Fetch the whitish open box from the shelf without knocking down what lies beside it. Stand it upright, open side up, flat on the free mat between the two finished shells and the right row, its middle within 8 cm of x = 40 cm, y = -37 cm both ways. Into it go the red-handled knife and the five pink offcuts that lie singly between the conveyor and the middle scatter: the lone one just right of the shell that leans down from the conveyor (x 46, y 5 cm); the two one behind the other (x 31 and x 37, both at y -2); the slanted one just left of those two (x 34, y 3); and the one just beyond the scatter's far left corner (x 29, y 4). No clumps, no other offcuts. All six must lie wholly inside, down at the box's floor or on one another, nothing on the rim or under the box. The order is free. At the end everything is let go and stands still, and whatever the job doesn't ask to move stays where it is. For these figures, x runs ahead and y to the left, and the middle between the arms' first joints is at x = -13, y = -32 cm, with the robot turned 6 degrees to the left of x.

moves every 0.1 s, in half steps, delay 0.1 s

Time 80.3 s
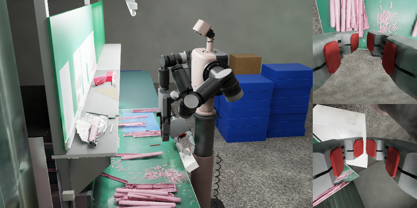C520 R558757694540565435587452505009e559682804 L509684607502600501490499600024e537624578

hold
hold
hold
hold
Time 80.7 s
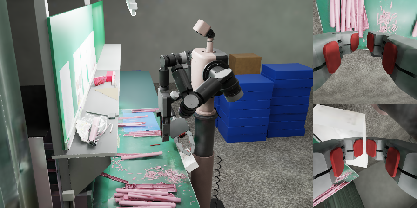C520 R558757694540565435587452505009e559682804 L509684607502600501490499600024e537624578

hold
hold
hold
hold
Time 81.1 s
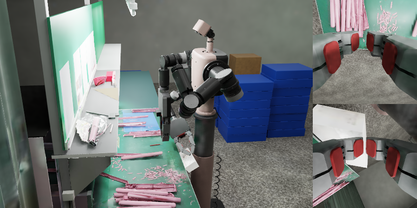C520 R558757694540565435587452505009e559682804 L509684607502600501490499600024e537624578

hold
hold
hold
hold
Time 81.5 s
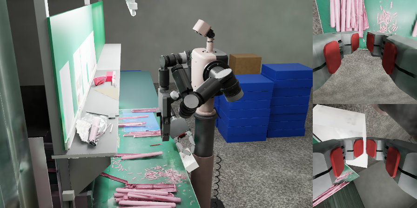C520 R558757694540565435587452505009e559682804 L509684607502600501490499600024e537624578

hold
hold
hold
hold
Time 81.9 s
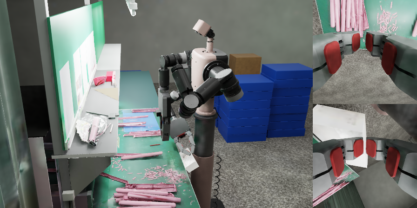C520 R558757694540565435587452505009e559682804 L509684607502600501490499600022e537624578

hold
hold
hold
hold
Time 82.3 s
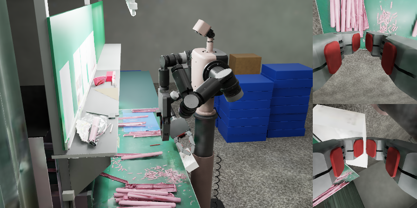C520 R558757694540565435587452505009e559682804 L509684607502600501490499600020e537624578

hold
hold
hold
hold
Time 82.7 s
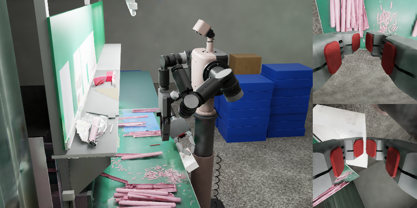C520 R558757694540565435587452505009e559682804 L509684607502600501490499600021e537624578

hold
hold
hold
hold
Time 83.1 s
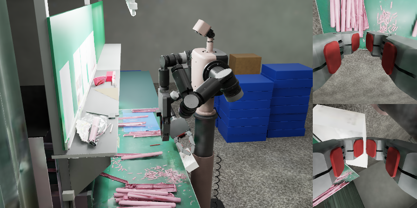C520 R558757694540565435587452505009e559682804 L509684607502600501490499600022e537624578

hold
hold
hold
hold
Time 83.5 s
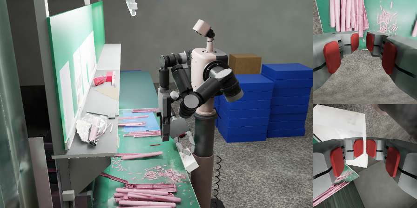C520 R558757694540565435587452505009e559682804 L509684607502600501490499600022e537624578

hold
hold
hold
hold
